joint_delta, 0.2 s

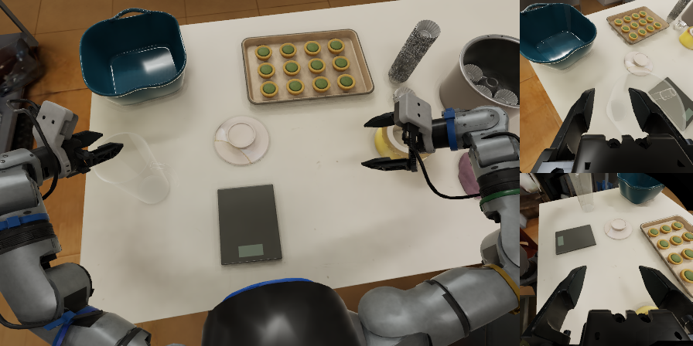R joints -56 -92 52 25 67 4 81, 291 -243 166, 32 74 -59, 91 -41 -2, 80. L joints -87 68 -52 49 -40 41 -70, 399 230 173, 56 -57 -61, -65 -75 11, 49. Camera 82 13 652, 37 -8 -92, -22 -98 0

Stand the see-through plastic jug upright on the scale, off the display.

L554503520473472474537495
